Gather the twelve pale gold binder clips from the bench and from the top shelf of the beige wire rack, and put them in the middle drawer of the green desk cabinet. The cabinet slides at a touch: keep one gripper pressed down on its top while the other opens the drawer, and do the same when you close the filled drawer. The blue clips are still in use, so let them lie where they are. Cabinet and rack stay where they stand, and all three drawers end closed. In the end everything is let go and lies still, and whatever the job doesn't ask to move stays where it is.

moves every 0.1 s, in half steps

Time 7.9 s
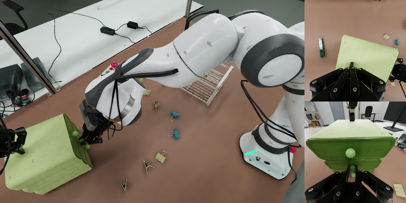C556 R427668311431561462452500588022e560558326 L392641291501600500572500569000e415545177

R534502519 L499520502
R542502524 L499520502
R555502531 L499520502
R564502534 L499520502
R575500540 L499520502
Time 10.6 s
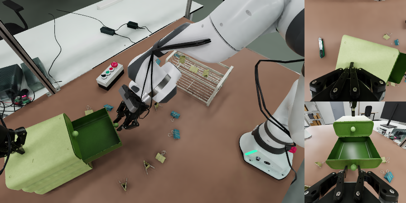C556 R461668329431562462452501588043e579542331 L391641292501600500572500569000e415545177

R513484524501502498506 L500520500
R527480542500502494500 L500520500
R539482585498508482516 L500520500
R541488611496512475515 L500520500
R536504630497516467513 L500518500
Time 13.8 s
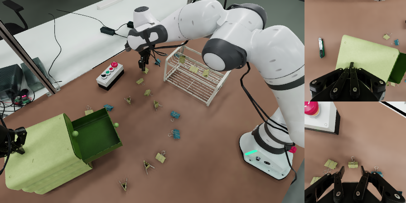C556 R490688440501600499532500595061e562575356 L391641292501600500572500569000e415545177

R497534501 L500518500
R495526502 L500518500
R497520503 L500518500
R497514503 L500516500
R497506501502500501460 L500516500
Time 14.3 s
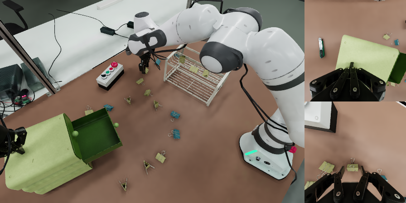C556 R490693441501600500532500595060e561578357 L391641292501600500572500569000e415545177

R497502501502500501460 L500516500
R497502501500500500460 L500516500
R501502503500500500460 L500518500
R501502503500500500461 L500518500
R499502502500500500461 L500518500
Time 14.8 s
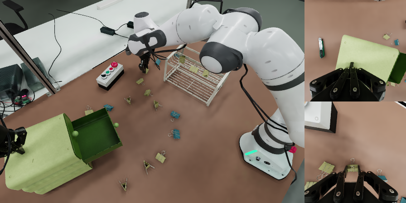C556 R490693441501600500532500595039e561578357 L391641292501600500572500569000e415545177

R498502499500500500461 L500518500
L500518500
L500518500
L500518500
L500518500
R496480488499500502490 L500518500
R494460476501498504490 L500518500
R482436438501496509490 L500518500
R478428409500494511490 L500518500
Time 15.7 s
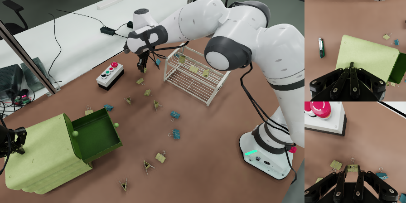C556 R486685433496600500530501595039e563570352 L391641292501600500572500569000e415545177

R470434383502494513490 L500518500
R470440383501494515490 L500520500
R471444381501492520490 L500520500
R469444380501492520490 L500518500
R468446378503492520490 L500518500
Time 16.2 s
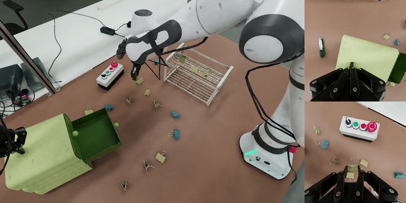C556 R477670402481598500523504597039e572550337 L391641292501600500572500569000e415545177

R467448375503492520490 L500518500
R468448378503490522490 L500518500
R470446378503490522490 L500518500
R469446380503490522490 L500518500
R468446378504492523490 L500518500
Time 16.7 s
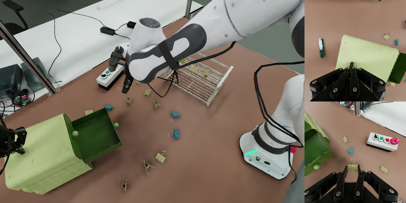C556 R467656370463593500514506599039e583539326 L391641292501600500572500569000e415545177

R467448380505492521490 L500518500
R465448379505492521490 L500518500
R458458381503492520490 L500518500
R449466382505492521490 L500516500
R433492386506494519490 L500516500
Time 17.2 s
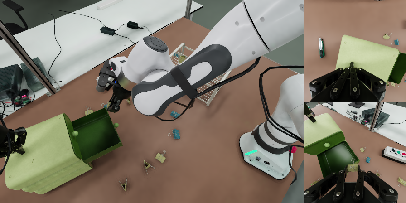C556 R455646338446584500506504600039e586536318 L391641292501600500572500569000e415545177

R419512394506494517490 L500516500
R407548423505494515490 L500518500
R397564443503496516490 L500518500
R408570473502498511490 L500518500
R421564482502496507490 L500518500
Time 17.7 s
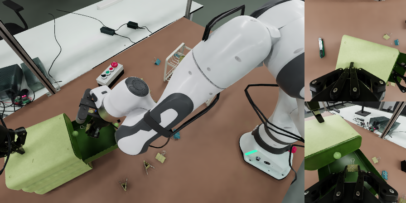C556 R433661322437578501502500600039e567550314 L391641292501600500572500569000e415545177

R445544493 L500518500
R458530498 L500518500
R473520499 L500518500
R478516496 L500518500
R484508496 L500518500
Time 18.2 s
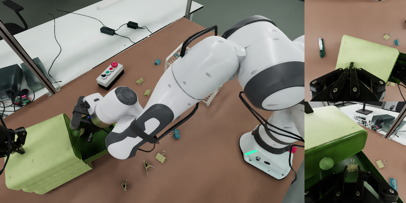C556 R425670322437577500501500600039e558559315 L391641292501600500572500569000e415545177

R488504498 L500518500
R492500497 L500518500
R494496498 L500520500
R499496497 L500520500
R499496497 L500518500
R499496497 L500518500
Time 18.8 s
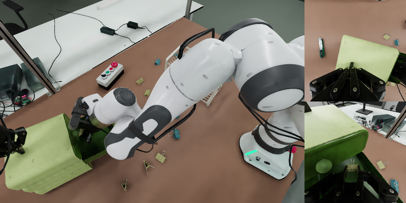C556 R424671322436577500501500600039e557561315 L391641292501600500572500569000e415545177

R499496497 L500518500
R498496499 L500518500
L500518500
L500518500
L500518500
L500516500
R502498501500500500514 L500516500
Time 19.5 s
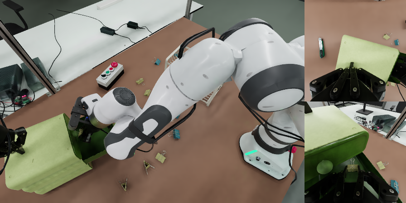C556 R424670322436577500501500600039e557560315 L391641292501600500572500569000e415545177

R503498499500500500511 L500516500
R504496499500500500511 L500518500
R504496499499500502505 L500518500
R522476499 L500518500
R538458501 L500518500
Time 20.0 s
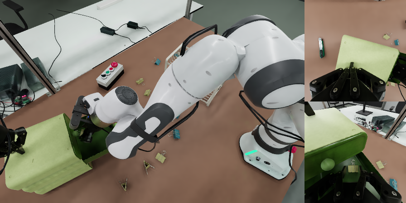C556 R426667322436577500501501600050e560557315 L391641292501600500572500569000e415545177

R571428511498504495513 L500518500
R589414519495506490513 L500518500
R602424552491512484511 L500518500
R602442576488516481500 L500518500
R591482607487520476500 L500518500
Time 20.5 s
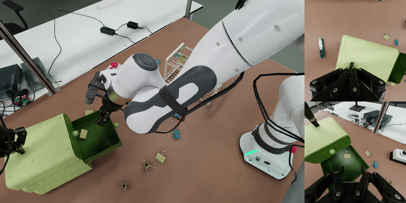C556 R449650335446584500512507599063e580539317 L391641292501600500572500569000e415545177

R577500617487522476500 L500518500
R558524621488524474500 L500518500
R549536624488524474500 L500518500
R538542624489526472500 L500518500
R534546627491526473500 L500518500
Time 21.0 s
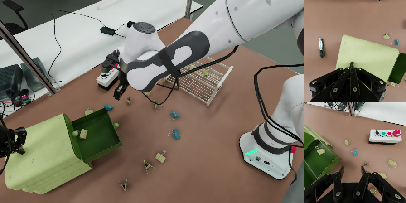C556 R465657367467594500537513592063e581540325 L391641292501600500572500569000e415545177

R535546626491526471500 L500518500
R535546626492526474500 L500520500
R534546627494526475500 L500520500
R533546625496526475500 L500518500
R529546613497520478500 L500518500
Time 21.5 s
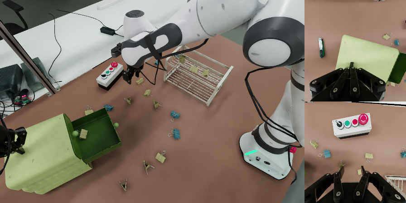C556 R476670400490600500561506579063e569551336 L391641292501600500572500569000e415545177

R526546605498516482500 L500518500
R519544582498514489500 L500518500
R515542569499510491500 L500518500
R505536540500506494500 L500518500
R501532522 L500518500
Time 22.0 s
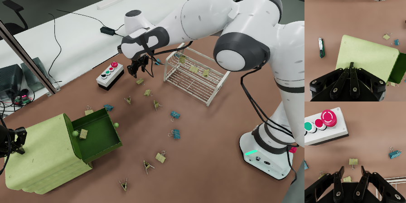C556 R482681418500600500569500573063e562563345 L391641292501600500572500569000e415545177

R496518505 L500518500
R496504501 L500518500
R494496500 L500516500
R494498498 L500516500
R496500499 L500516500
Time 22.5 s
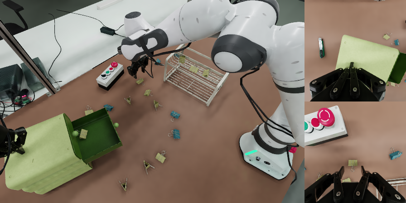C556 R482682419500600500569500573063e562565345 L391641292501600500572500569000e415545177

R496502499 L500518500
L500518500
L500518500
L500518500
L500518500
L500518500
R498516499500502500500 L500518500
R498530499500504500500 L500518500
R497542501 L500518500
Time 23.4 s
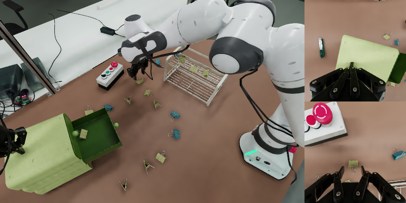C556 R482686419500600500570500572063e561567346 L391641292501600500572500569000e415545177

R499540502 L500518500
R499530502 L500518500
R500524500 L500520500
R498516499 L500520500
R498512499 L500520500
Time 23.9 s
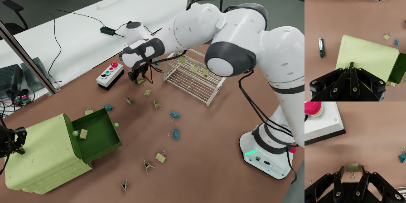C556 R482693419500600500570500572063e559570347 L391641292501600500572500569000e415545177

R498506499500500500460 L500518500
R500502500500500500460 L500518500
R500500500500500500460 L500518500
R500498500500500500460 L500518500
R500498500500500500460 L500518500
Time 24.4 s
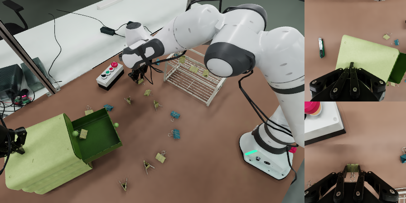C556 R481693419500600500570500572041e559571347 L391641292501600500572500569000e415545177

R500500500500500500460 L500518500
R500500500500500500460 L500516500
L500516500
L500516500
L500518500
L500518500
R491486478497496501490 L500518500
R484470456495492502490 L500518500
R472446420492484505490 L500518500
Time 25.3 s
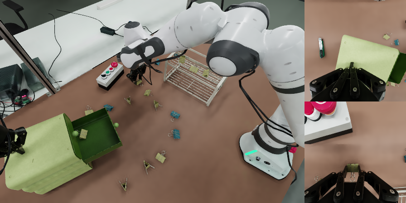C556 R478690412499600497566503575041e560567345 L391641292501600500572500569000e415545177

R470434402488480509490 L500518500
R464428387485474512490 L500518500
R464426387484472513490 L500518500
R460426388484470515490 L500518500
R461428386483468517490 L500518500
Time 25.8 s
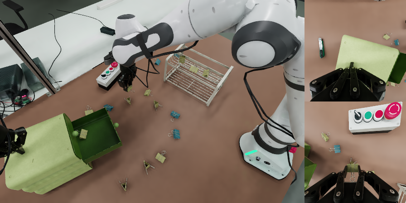C556 R468670383489598483544520588041e567554338 L391641292501600500572500569000e415545177

R461428386482466519490 L500518500
R462428388482466521490 L500518500
R461426386483466524490 L500520500
R461428386485466524490 L500520500
R458440382485468524490 L500520500
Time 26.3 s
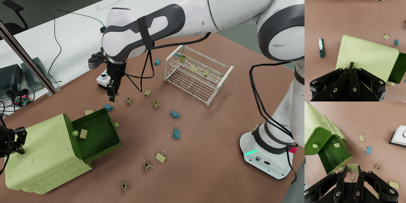C556 R456651353479591464508539592041e573547334 L391641292501600500572500569000e415545177

R455450379487470525490 L500518500
R447480376489472526490 L500518500
R444496373489474526490 L500518500
R443532377489476524490 L500518500
R439554386491480524490 L500518500
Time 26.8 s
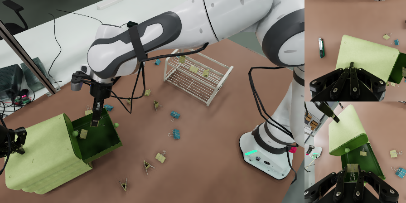C556 R443649320471580448475546585041e570549331 L391641292501600500572500569000e415545177

R444570407493486519490 L500518500
R452570421495490513490 L500516500
R465554449498496506490 L500516500
R474544465 L500516500
R485530477 L500518500
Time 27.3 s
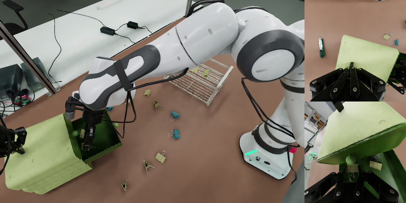C556 R434664304468577444467546582041e560559330 L391641292501600500572500569000e415545177

R488524481 L500518500
R491518488 L500518500
R493512491 L500518500
R495506496 L500518500
R496502499 L500518500
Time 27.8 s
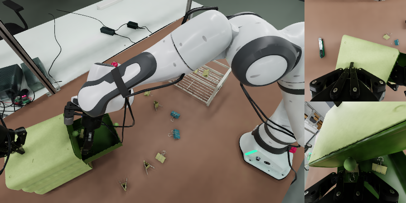C556 R432667302468576444467546582041e558562329 L391641292501600500572500569000e415545177

L500518500
L500518500
L500518500
L500518500
L500518500
L500518500
L500520500
L500520500
L500520500
R500500500500500500514 L500518500
R502498501500500500511 L500518500
R501496503500500500511 L500518500
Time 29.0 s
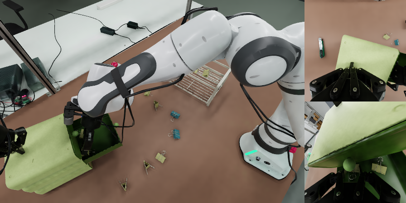C556 R432668302467577445467546583049e558561329 L391641292501600500572500569000e415545177

R503494503500500500505 L500518500
R513476517 L500518500
R521458529 L500518500
R541432557501502496510 L500518500
R552422574503504491510 L500516500
